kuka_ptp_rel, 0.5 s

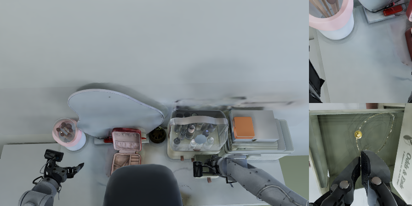R joints -147 7 125 -121 -56 -31 31, 335 -299 106, 27 25 -93, 96 -2 27, 0. L joints 109 -81 -123 -133 51 -30 -61, 353 347 202, 78 -21 -59, -25 -97 1, 121. Camera 76 -31 1299, 45 -1 -89, -3 -100 0

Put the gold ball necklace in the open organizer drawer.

R: PTP_REL {A1 -1.91, A2 1.90, A3 -0.66, A4 1.22, A5 -0.98, A6 2.39, A7 -1.67}
R: GRIP(0.0)
